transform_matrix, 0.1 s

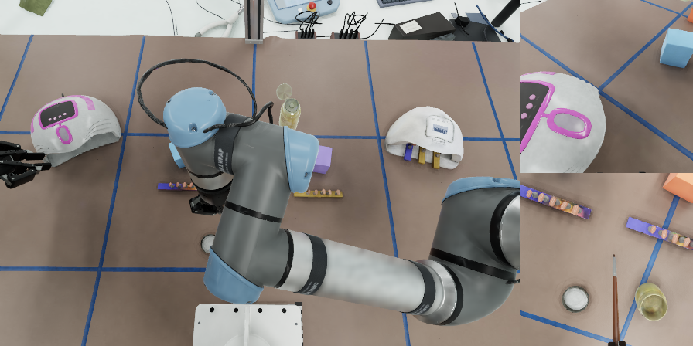R 321 45 191, -17 -6 -98, 33 -95 0, 5. L 459 523 129, 39 -46 -80, -77 -64 0, 35. Camera 187 -15 796, 35 -2 -94, 0 -100 2
right matrix: 0.930 0.325 -0.170 0.321 0.321 -0.946 -0.056 0.045 -0.179 -0.003 -0.984 0.191; gripper: 0.005
left matrix: 0.509 -0.770 0.385 0.459 -0.614 -0.638 -0.465 0.523 0.604 0.000 -0.797 0.129; gripper: 0.035

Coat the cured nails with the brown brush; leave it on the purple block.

right matrix: 0.969 0.175 -0.177 0.367 0.173 -0.985 -0.029 0.126 -0.179 -0.003 -0.984 0.174; gripper: 0.000
left matrix: 0.509 -0.770 0.386 0.459 -0.614 -0.639 -0.465 0.523 0.604 0.000 -0.797 0.129; gripper: 0.034
